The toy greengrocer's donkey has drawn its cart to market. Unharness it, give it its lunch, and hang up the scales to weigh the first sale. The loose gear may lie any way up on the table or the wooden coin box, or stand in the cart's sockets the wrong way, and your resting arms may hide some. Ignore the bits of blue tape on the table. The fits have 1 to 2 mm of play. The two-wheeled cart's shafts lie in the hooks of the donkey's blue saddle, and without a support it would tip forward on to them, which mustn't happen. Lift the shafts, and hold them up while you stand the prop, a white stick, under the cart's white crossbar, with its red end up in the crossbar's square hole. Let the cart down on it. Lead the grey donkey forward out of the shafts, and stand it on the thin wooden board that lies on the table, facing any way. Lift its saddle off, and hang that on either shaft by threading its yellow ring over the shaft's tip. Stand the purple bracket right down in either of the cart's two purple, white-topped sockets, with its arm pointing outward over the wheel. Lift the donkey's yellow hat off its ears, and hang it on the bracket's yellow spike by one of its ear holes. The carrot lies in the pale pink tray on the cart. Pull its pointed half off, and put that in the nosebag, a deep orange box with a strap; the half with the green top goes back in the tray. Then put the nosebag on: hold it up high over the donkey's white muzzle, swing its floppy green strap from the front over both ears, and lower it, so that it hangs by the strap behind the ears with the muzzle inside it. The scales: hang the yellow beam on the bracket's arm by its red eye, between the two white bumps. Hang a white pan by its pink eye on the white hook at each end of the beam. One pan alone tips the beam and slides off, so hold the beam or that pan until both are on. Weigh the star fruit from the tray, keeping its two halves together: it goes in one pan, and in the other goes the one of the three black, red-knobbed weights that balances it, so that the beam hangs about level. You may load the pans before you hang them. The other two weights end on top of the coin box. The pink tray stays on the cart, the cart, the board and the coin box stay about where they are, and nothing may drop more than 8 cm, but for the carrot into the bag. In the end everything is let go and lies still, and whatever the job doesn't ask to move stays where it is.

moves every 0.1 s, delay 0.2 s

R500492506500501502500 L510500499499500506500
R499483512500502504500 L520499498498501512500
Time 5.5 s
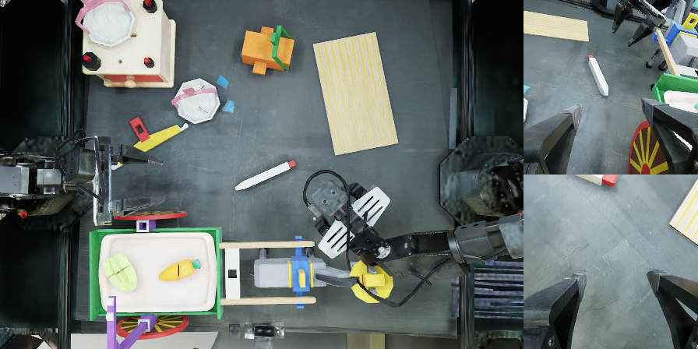C588 R536706243473589537570492571059 L456681253595531501509475404059

R496469515499501507492 L531497497497501517494
R493459514499500509492 L536498497496501520494
R490456507499498510491 L537500498496500522493
R488456501500497509495 L537501498496500523495
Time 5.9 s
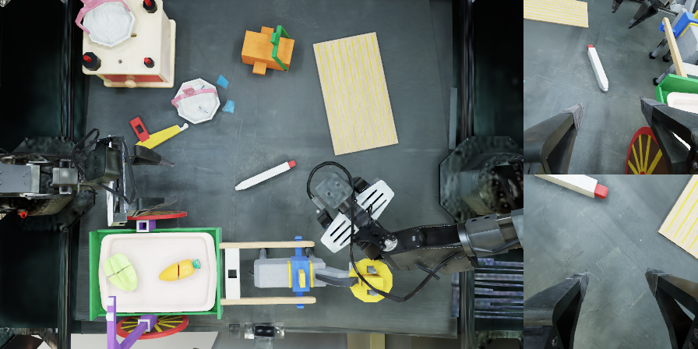C588 R536700247471588537571494570054 L462683252588547499513474404056

R484455495500495509494 L534503499497500523494
R482455492500493509500 L533503499497499523500
R480453487501491509494 L531503500498499522495
R478452483502490508500 L530504501499499522500
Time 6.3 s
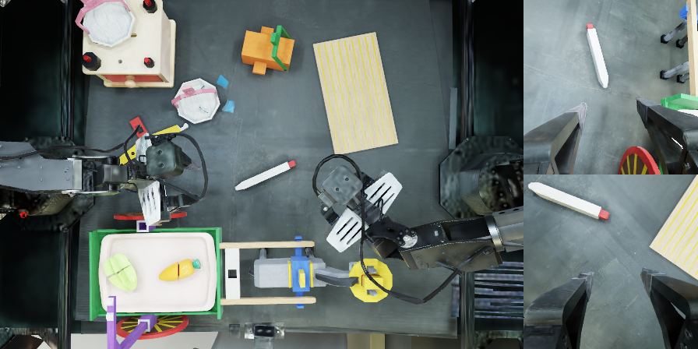C588 R533687248462585537567498574045 L475687252567574496522475406047

R479454479503489506494 L529505502499499521500
R480457478504488505500 L528506502499498521500
R479458475504487505494 L527507502500498521500
R478458472505486504500 L527509502501498521500
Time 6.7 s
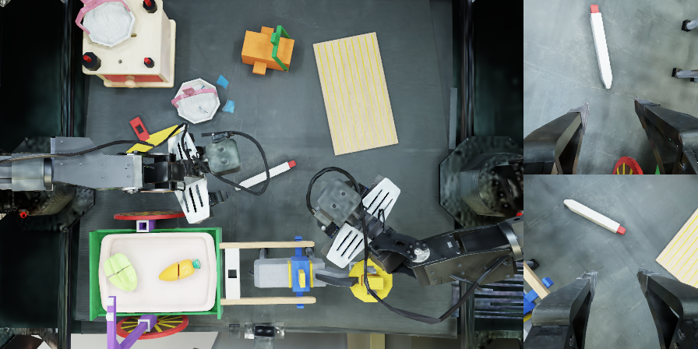C588 R528676244455582535559498581038 L482691252545589496529481406044

R478463469505485502495 L527513503502497522500
R479466467505485501500 L528514504502496523500
R480472465505486501500 L525512503502497519500
R481476463505487501500 L520509502502497515500
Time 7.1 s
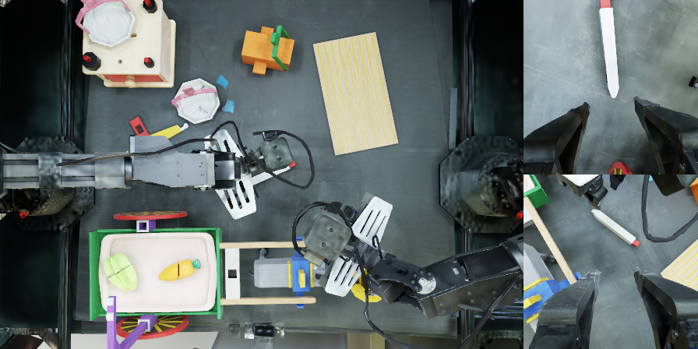C588 R522666236449580533544491589032 L491698254517599497536491407044

R481481459505486500500 L514499500501498507500
R481485455505486499500 L508492499
R483491456505487499500 L506487499
R486495458504489499500 L506487499500500497500
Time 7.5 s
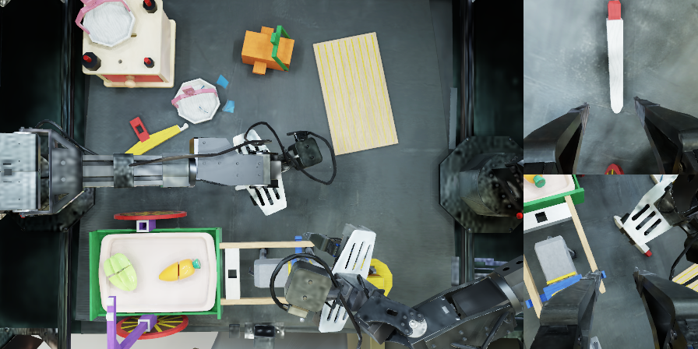C588 R515662223447579530526481595031 L495705255497600499540501408044

R488504455504489498500 L505487499500500497500
R489512451505488497500 L505487499500500497500
R491519450505488496500 L504488499500500497500
R492521451505489496500 L503490498
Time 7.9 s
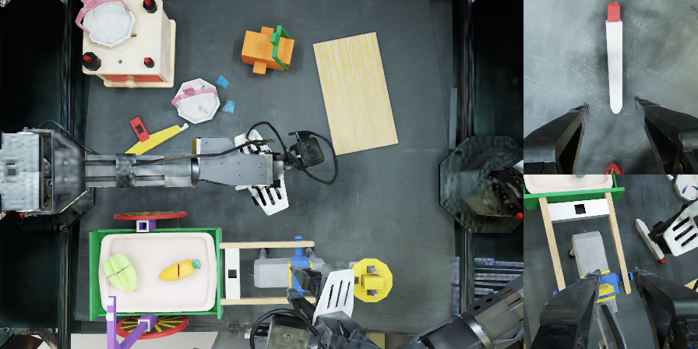C588 R511667209449581529511473595031 L496704255497600499540501408044

R493516460503492498500 L502492498
R495510468502494499500 L502494499
R496498480500496501500 L501497499
R497491488498498502500 L501498499
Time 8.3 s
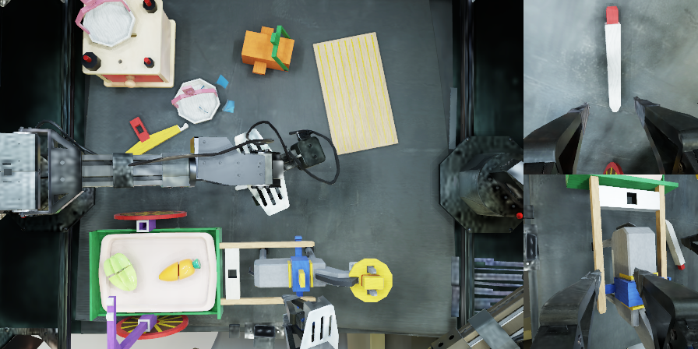C588 R510678196452582530499465594031 L497702255499600499540500408044

R496486492497499503500
R496487493497499504500
R497487494498499504500
R497487494498499503500
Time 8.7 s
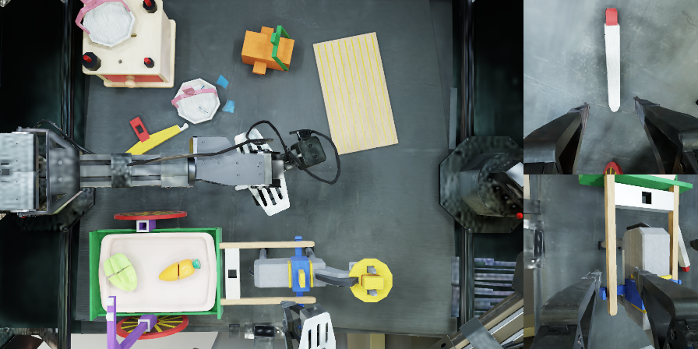C588 R510679195452583530497464593031 L497702255499600499540500408044

R498487494498500503500
R499490496
R500493497
R500496499
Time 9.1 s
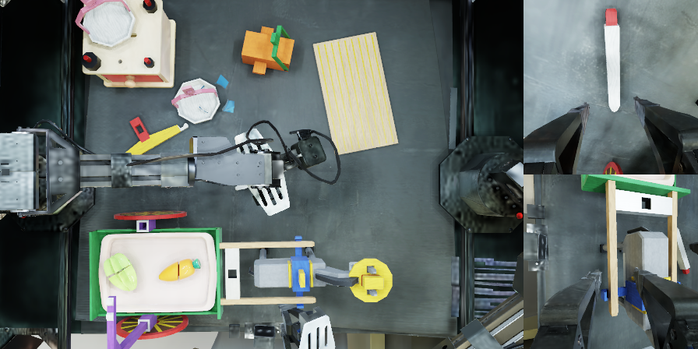C588 R509677194451582529497465594031 L497702255499600499540500408044

R500496500
R500496500
R500497500
hold
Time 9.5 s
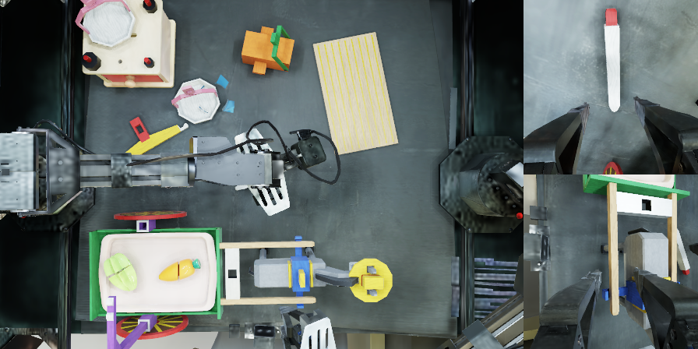C588 R509676193450582529498466594031 L497702255499600499540500408044

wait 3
R495509502 L500510499
R490518504 L501519499
R484530508 L500531498
R481543514501500498500 L497542499
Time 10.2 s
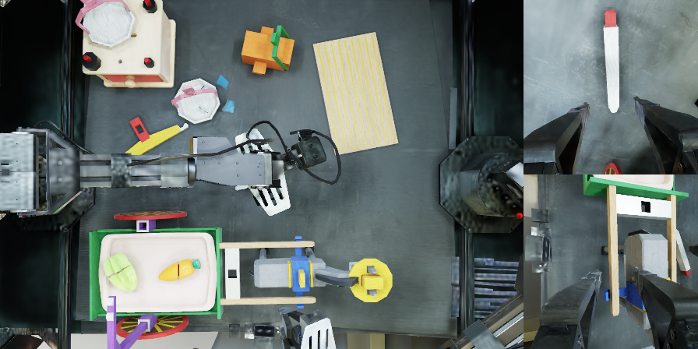C588 R508676192448581527498467594031 L498702255502600499540499408044

R482543516 L496542499
R486538516502501498500 L494538500
R493528511502501498500 L494526500
R498519508502500497500 L494518499
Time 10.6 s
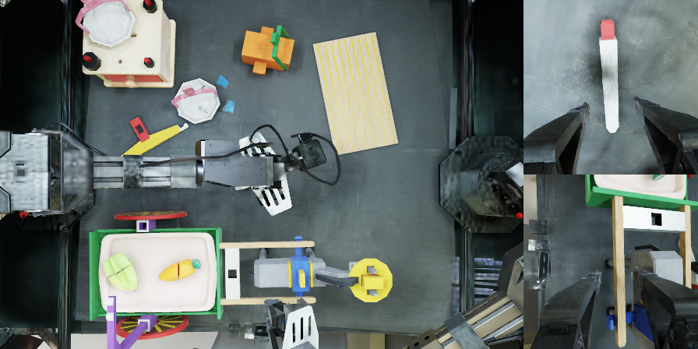C588 R501685195447581526498468595031 L499712255502600499540498408044

R501515506502500497500 L494513500
R501514507502501497500 L493513500
R502514507503501497493 L493512500500500502488
R502514507503501497493 L493512500500500503488
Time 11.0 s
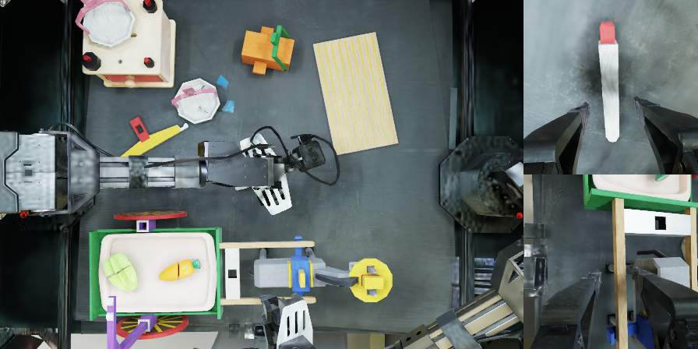C588 R501686195447581526498468595031 L499714255502600499540498408044

R502511505502500498500 L495509500500500502493
R500506504 L496505500
R500503502 L498502500
L499501500
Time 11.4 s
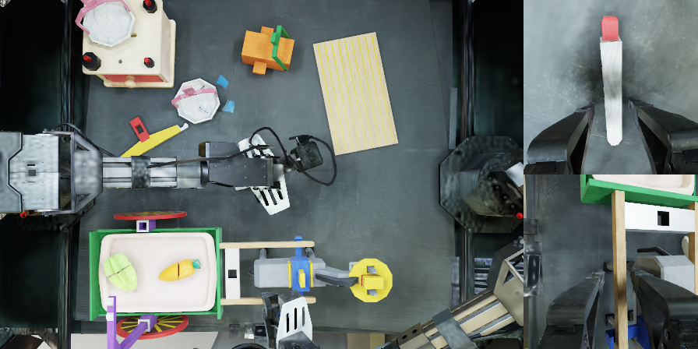C588 R501689197449581527498467594024 L498716255500600499540499408033

L501500501501500500491
L500500501500500500491
L500500500500500500495
hold
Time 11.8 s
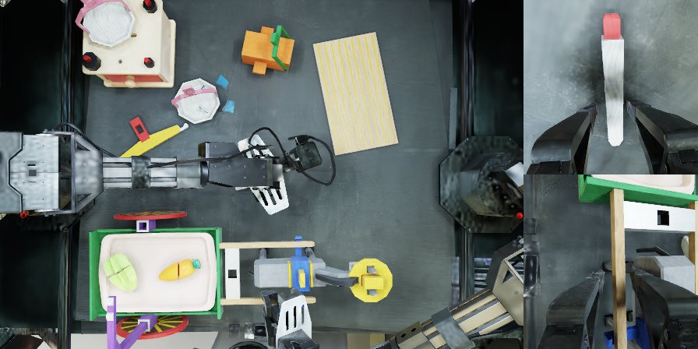C588 R501690197449581528498466594024 L497717255500600499540499408027

hold
hold
R500501500500500499481 L500499500500500500483
R500500500500500500481 L500499500500500500483
R500500500500501500492 L500500500500500500493
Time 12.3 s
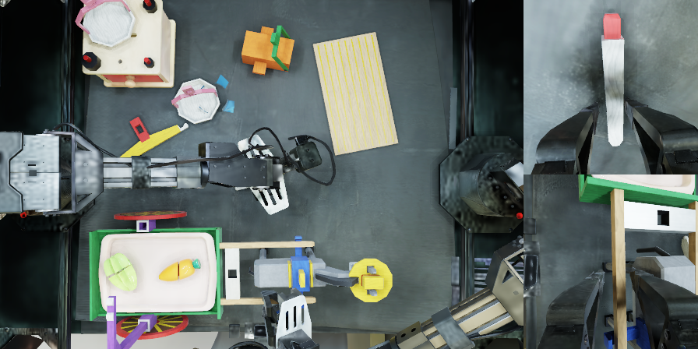C588 R501690197449581528497466594019 L497717255500600499540500408020

R500500499500500500494 L500499500500500500493
R500500499500500500494 L500499500500500500493
R500500499499500500494
hold
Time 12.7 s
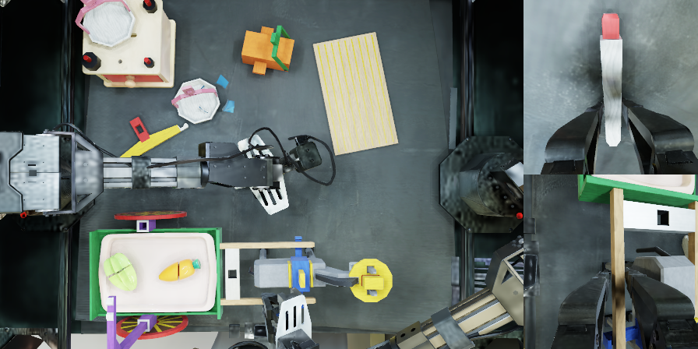C588 R501690197449581528497466594012 L497717255500600499540500408016

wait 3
L501490500
L501480500
L501469499499503498490
L502460498498505496490
L499454495494512494490
L495454492491518493490
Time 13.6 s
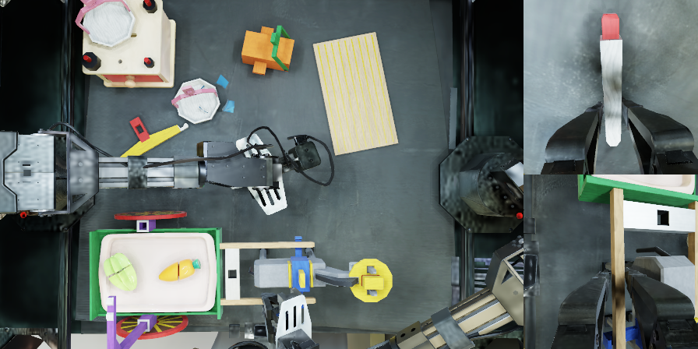C588 R501690197449581528497466594012 L495711254498600499537500407016

L493460492490520493490
L491468494490520494490
L490475495490520494490
L491477495489520494490
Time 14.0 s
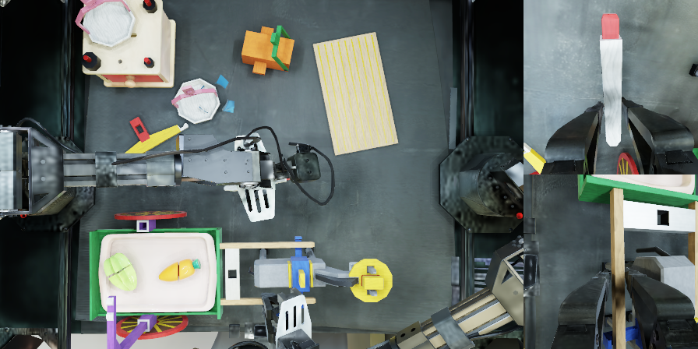C588 R501690197449581528497466594012 L494699251502599489515489402016

L492480494489520494490
L492482494489520494490
L493485494489519493490
L493486494489519493490
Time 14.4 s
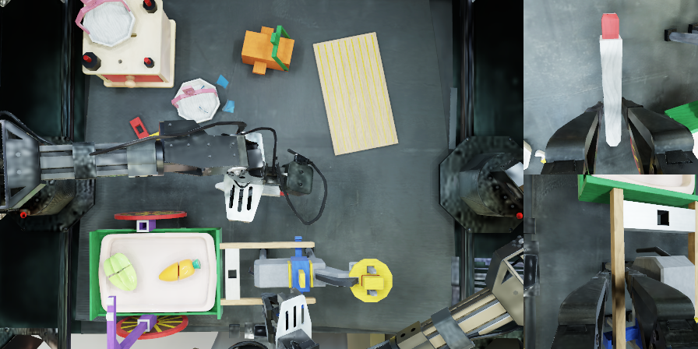C588 R501690197449581528497466594012 L490692248503597474483475405016

L494488494489519492490
L495488494489519492490
L495489493488519491490
L495490493486519490490
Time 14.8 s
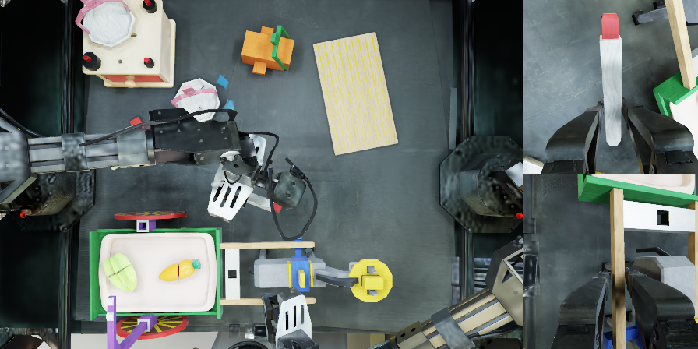C588 R501690197449581528497466594012 L488689245502592461457466416016

L495492493486519489490
L496493494486518489490
L497494493486517489490
L496496493486516489490
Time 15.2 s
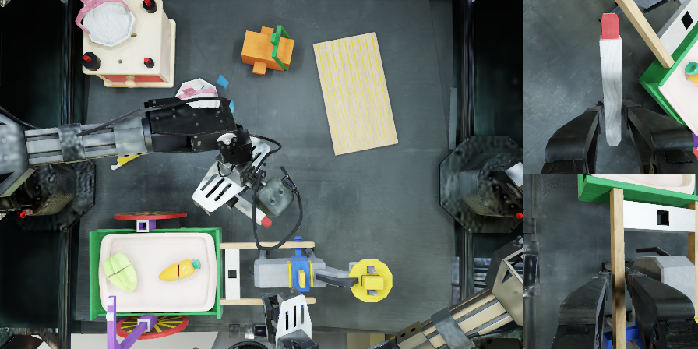C588 R501690197449581528497466594012 L486687243501585447432462437016

L497499494485515489490
L497502493485515489490
L497504493484515488490
L497506493483514487490
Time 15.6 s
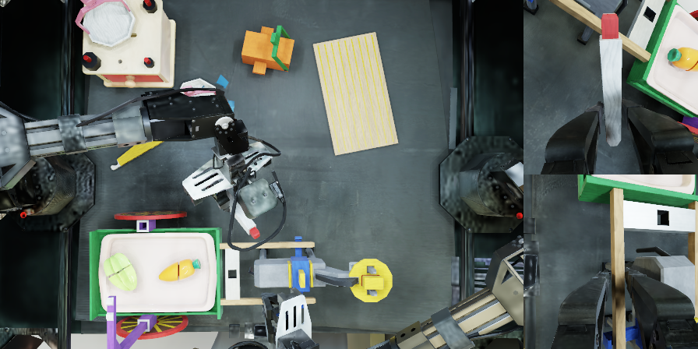C588 R501690197449581528497466594012 L485686241501577436417465457016

R498493500500500496490 L498507493482512487490
R497486500500500493490 L498508493482511487490
R495480500500500491490 L498510493482510487490
R494477499500500491490 L499511493482509487490
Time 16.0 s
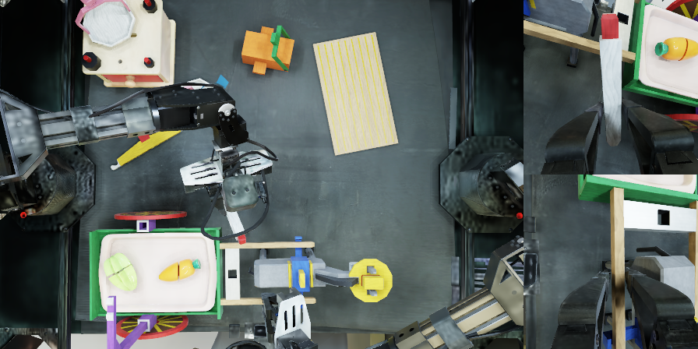C588 R501689198453584528496466594012 L484688238499562422404477483016

R493477499500500491490 L499513494481507487490
R492477499500500491490 L499516494481505488490
R492477499500500492490 L500520495480503488490
R493478499500500492490 L500525494480502488490
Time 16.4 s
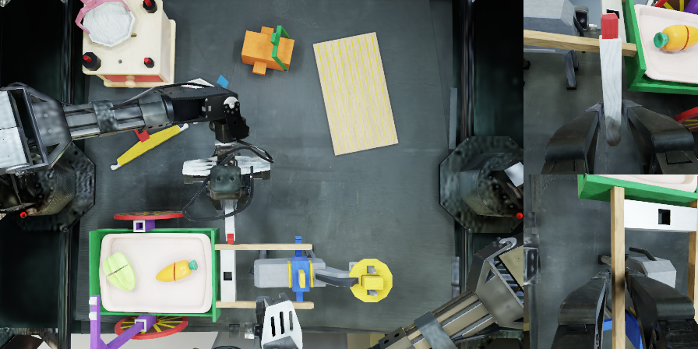C588 R499683197463588528492467594012 L484692235498548412400492498016

R495483499500500495490 L500526496482500490490
R497489499 L500524497485499493490
R499492499 L501515500490498497490
R499493500 L500506501494498500490
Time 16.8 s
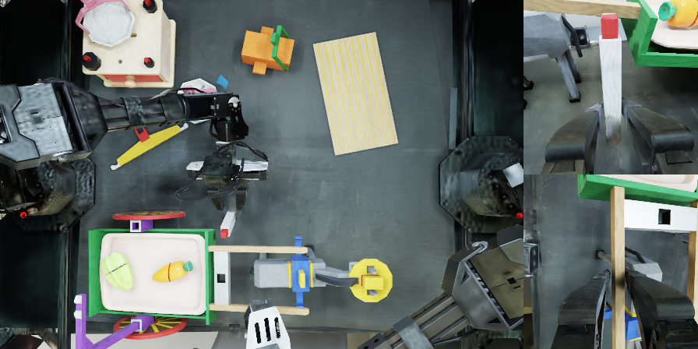C588 R497678197471591529490467594012 L484701233500527404400509503016

R499493500 L500501502497498501490
R498493499
R499494500
R499495500
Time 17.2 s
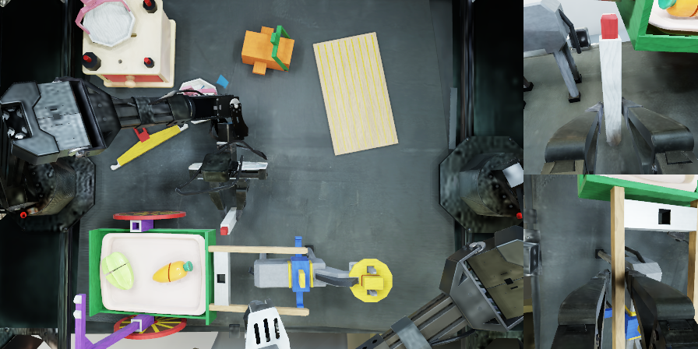C588 R497678197472591529490467594012 L484703233500524403400510502016

R499496500
R499496500
R499496500
R499496501
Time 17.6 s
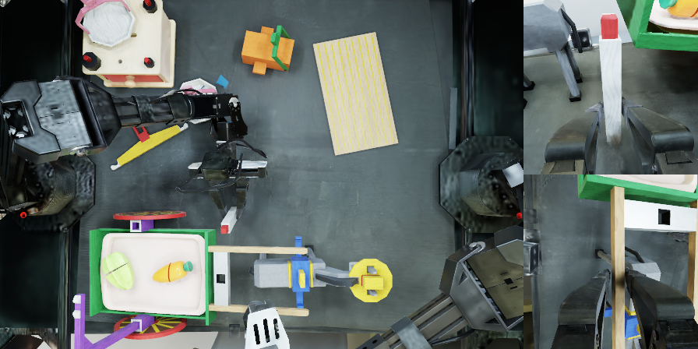C588 R497678197472591529489467594012 L484703233502523403400509500016

R499497500
R500498500
hold
hold
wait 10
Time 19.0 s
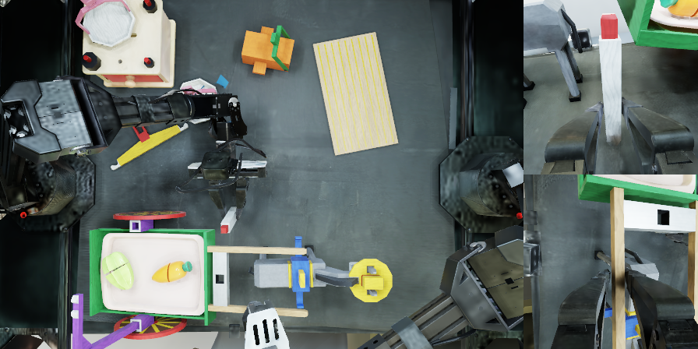C588 R497677197471591529489467594012 L484703233502523403400509500016

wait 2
L499500492
L499501483499501501490
L499500473
L498500466
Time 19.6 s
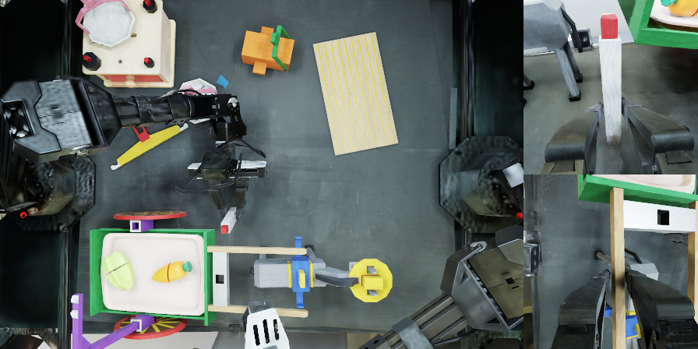C588 R497677197470591529489467594012 L484703232502522403400509500016

L498500463
L499497463
L500496466498501499490
L499495468495502499490
